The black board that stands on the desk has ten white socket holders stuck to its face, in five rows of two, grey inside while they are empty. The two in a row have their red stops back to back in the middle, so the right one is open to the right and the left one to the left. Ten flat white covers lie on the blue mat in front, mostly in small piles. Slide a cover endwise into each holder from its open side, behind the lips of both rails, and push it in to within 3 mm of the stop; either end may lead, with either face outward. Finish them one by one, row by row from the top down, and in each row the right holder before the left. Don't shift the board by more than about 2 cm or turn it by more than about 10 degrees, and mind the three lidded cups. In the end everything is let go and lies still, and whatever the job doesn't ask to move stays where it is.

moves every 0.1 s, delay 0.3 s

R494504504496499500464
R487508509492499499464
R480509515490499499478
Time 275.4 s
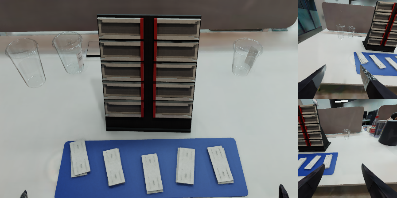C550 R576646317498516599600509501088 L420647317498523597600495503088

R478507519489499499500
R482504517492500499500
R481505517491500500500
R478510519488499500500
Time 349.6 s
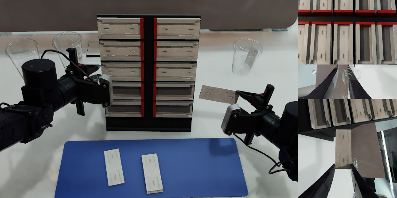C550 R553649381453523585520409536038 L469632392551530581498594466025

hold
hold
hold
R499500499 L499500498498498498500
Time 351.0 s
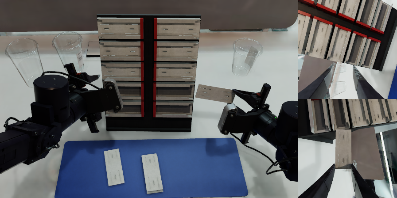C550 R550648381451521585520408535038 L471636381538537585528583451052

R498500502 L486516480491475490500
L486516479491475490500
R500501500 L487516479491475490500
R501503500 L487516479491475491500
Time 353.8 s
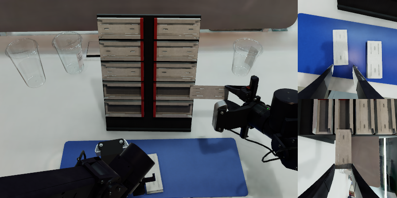C550 R546646383451530582504407536038 L476677334495588547599497516052

L486498507503497505500
L486498507503497505500
L489498505502497505500
L493499503501498503500
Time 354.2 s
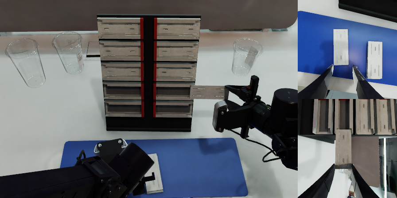C550 R546646383451530582503407537038 L475677334495588547598496518052

L496500502
L498500501
hold
hold
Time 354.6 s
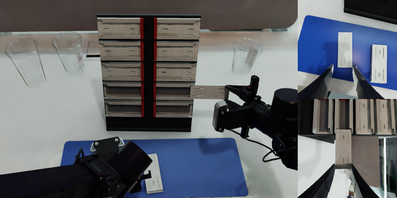C550 R546646383451531582503407537038 L472677335490587548598500520052

hold
R498500501 L503502502
R497500502500499501490 L506504504
R494500502 L505503504
R492501502 L503502503
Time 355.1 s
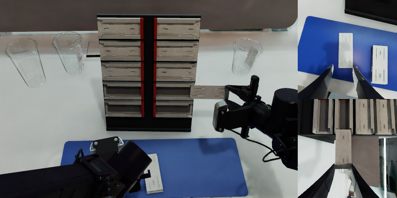C550 R546646383451531582503407537038 L472677336490587548598500521052

R489501502 L502502501
R488501502 L502504501
R487501502 L501503501
R486501502500499501490
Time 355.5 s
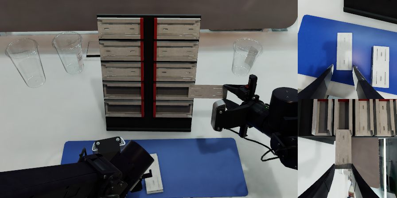C550 R545645383451530582503407536038 L473678337489587548598501521052

R486501502
R485501501
R484501501
R484501502
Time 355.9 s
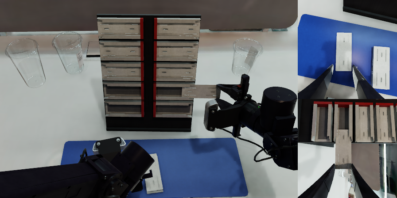C550 R540646383450530581503407536038 L473679337489587548598500521052

R485501502 L501500500500501500476
R486501502 L501500499500501500476
R488501502 L500499499500500500486
R489501502 L500498499500500500490
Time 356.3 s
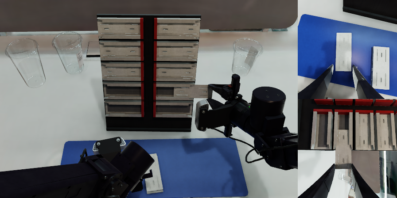C550 R535646383450530581502407536038 L473679337490587548598500521047

R490501501 L500494499502504503490
R491501501 L500490500505508505490
R494501501500499501515 L500485501509512508490
R496501501500499501515 L500481504511514509490
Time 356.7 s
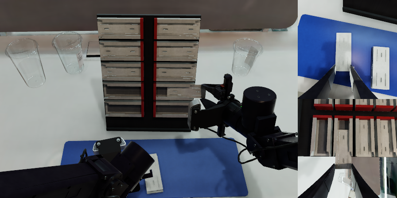C550 R531646384450530581502407536038 L473679337489587549598501520038

R506502501500499501510 L497480509512516510490
R516504500 L493480512513516511490
R518504502 L489481517513516511490
R517503504 L486482521513516510490
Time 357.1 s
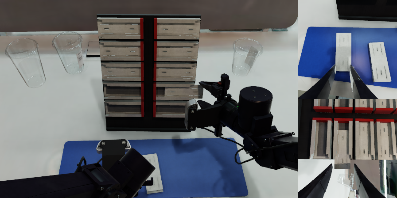C550 R529645384450530581502407536051 L473674337489581558599509506038

R506501503501499500471 L484482523513516510490
R498502502500499500471 L484481523513517511490
R493503501500499500484 L485481524513517511490
R490503501 L487482523513518510490
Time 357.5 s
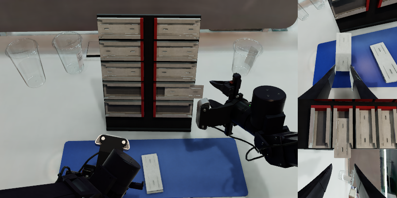C550 R537646385450530581503407536045 L468669342491571570596524488038

R489504501 L488482523513519509490
R489502501 L488480523513519509490
R489502501 L488479523513519509490
R489502502 L488479522513519510490
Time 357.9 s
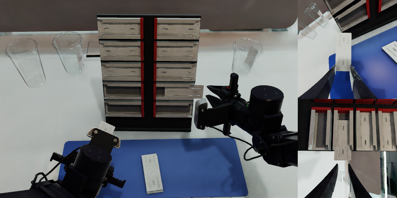C550 R534646385449530581502407536023 L461664350496560580588540474038

R490502502 L489480522514519510490
R491502501 L489479522514519510490
R493502501 L489480522514519510490
R493502501 L489482521513519510490
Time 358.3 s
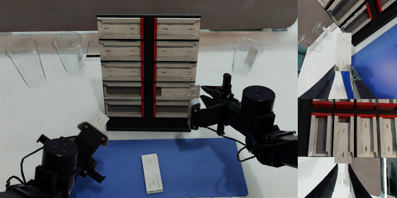C550 R531647385449530581502407536023 L454659357506550587575555463038

R495501501 L491483521513519510490
R495502501 L493482523514519510490
R497502501 L496483525514519510490
R497502501 L498484526514520510490
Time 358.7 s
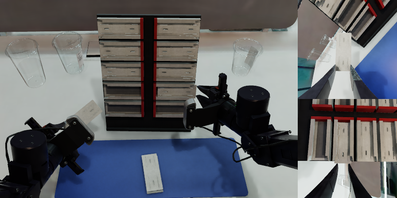C550 R528647385449530581502407536023 L448654365518540590558570457038

R498502501 L500486525513518509490
R498503500 L502488521512516508490
R499503500 L504490517511514507490
R499503500 L504491510508509504490
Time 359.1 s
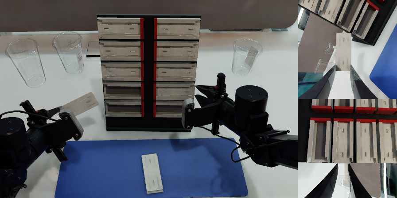C550 R528646385450530581502407536023 L444650374532531589539582457038

R499502500 L504491508506507503490
L503491509506507503490
L502493509506507503490
L502495507505507503490
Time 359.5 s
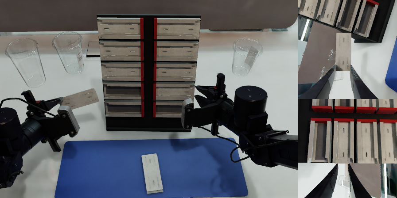C550 R527647385450530581502407536023 L445649379541527587527588460038

L503493507505507502490
L502493507505507502490
L502494507504507502490
L503495504503505501490
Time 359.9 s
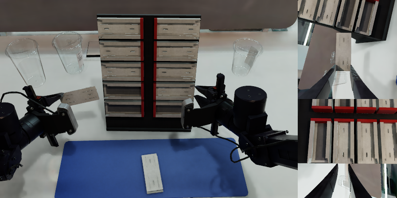C550 R527647385450530581503407536023 L444649382545525586521591463038

L503496501502503500490
L503496499
L503495499502502500490
L503495499
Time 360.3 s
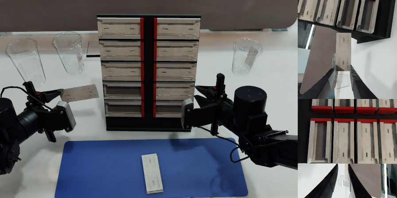C550 R527647385450530581503407536023 L444648384548523584517592465038

L503495500
L503495500
L502496500
L501497500
L500497500
